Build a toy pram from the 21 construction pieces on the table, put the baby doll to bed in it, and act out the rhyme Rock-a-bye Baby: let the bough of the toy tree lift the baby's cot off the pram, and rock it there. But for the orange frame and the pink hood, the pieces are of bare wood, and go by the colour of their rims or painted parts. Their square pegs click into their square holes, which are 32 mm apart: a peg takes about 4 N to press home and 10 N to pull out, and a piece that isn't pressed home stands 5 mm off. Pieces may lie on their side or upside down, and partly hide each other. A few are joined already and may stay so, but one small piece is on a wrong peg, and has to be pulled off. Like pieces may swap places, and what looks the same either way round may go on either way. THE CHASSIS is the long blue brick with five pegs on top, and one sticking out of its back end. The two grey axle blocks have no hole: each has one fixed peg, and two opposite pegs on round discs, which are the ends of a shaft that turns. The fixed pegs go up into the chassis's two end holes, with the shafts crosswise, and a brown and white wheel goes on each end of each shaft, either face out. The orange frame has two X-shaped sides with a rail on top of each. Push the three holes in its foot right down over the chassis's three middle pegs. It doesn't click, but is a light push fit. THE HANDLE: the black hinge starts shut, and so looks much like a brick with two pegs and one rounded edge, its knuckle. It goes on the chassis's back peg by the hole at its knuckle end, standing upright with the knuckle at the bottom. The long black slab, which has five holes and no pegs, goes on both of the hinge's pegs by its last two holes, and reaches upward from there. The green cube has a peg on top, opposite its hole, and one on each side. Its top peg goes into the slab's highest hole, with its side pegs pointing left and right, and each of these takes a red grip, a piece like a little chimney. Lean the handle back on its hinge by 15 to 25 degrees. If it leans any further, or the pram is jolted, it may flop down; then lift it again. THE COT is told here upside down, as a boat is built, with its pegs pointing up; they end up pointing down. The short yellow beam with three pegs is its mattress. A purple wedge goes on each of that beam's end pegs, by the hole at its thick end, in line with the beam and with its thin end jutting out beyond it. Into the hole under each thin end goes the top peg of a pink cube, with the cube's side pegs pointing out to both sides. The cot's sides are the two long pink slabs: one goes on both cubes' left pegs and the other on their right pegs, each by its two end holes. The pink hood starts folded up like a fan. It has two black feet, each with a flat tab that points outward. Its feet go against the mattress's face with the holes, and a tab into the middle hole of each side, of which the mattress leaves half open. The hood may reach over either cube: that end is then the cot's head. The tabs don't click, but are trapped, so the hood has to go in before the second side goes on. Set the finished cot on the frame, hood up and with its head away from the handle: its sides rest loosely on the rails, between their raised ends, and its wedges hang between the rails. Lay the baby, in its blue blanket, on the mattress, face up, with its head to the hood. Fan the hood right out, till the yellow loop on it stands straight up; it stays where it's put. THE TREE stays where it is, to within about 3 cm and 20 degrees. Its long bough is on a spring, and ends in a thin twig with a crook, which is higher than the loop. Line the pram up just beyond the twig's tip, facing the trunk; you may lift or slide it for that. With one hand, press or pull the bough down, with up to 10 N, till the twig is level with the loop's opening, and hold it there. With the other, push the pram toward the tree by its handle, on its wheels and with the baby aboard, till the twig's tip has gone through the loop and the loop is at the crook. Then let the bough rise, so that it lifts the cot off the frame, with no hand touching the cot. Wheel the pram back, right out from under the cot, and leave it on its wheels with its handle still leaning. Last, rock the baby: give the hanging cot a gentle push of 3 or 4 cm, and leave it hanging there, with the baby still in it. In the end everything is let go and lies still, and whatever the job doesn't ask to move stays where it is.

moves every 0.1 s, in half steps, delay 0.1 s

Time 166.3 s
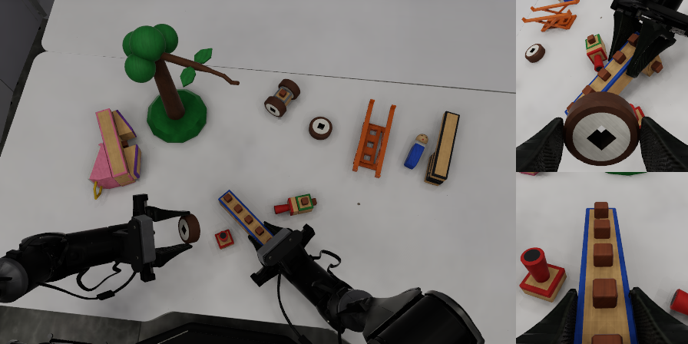C570 R502705294442550565575501566031 L471684291581551529507540409051

R507514491
R507514491
R507514491
R507512491
R507512491
R505512491
R505512493
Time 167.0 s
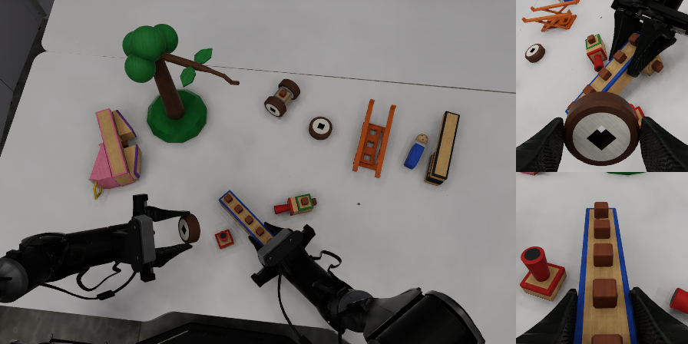C570 R502705294442550565575501566031 L471684291581551529507540409051

R503510495
R501508496
R501508496
R501508496
R502508498
R502506498
R502506498
R502506498
R502506498
R502506498
R502506498
R502506498
R503512495495500497490
R505518493495500495490
R509526491493500493490
R510532488491500493490
R512538486489500492490
R514538484489500492490
R515546481486500490490
R517552479484500488490
R521560476484500486490
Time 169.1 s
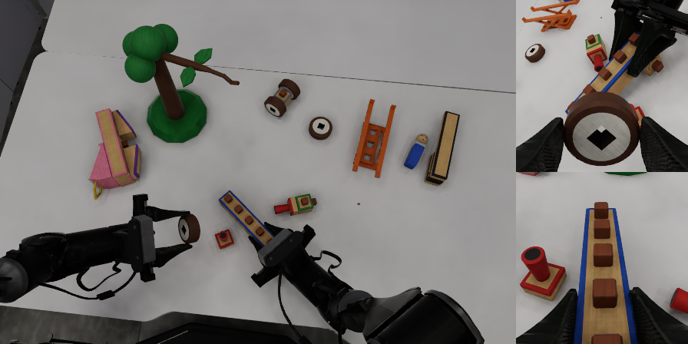C570 R502705294442549565575501567031 L471684291581551529507540409051

R522566472481500483490
R524570470479500481490
R526570470477500481490
R527574467477500481490
R530580463474502480490
R532588460472502478490
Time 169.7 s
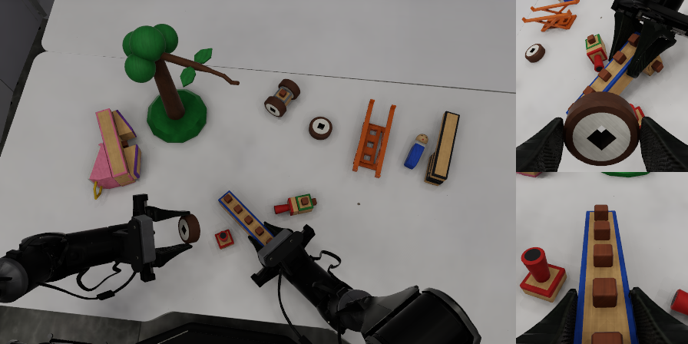C570 R502706294441548565574501567031 L471684291581551529507540409051

R535592456470502476490
R537598454467500473490
R539598451467500473490
R542604447465502471490
R546612444463502470490
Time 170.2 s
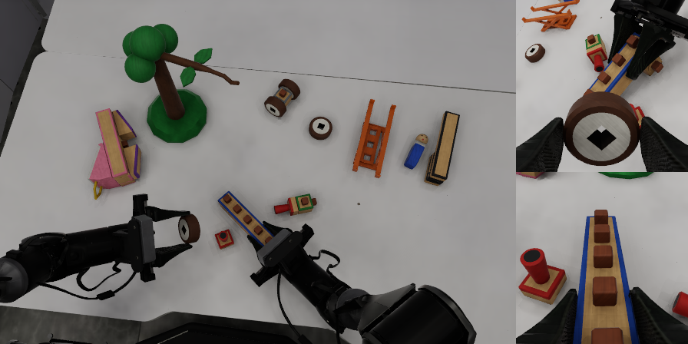C570 R501706294441547565574501567031 L471684291581551529507540409051

R549616439460502468490
R550622435458502466490
R554626431456502465490
R554626431456502465490
R554624433458502468490
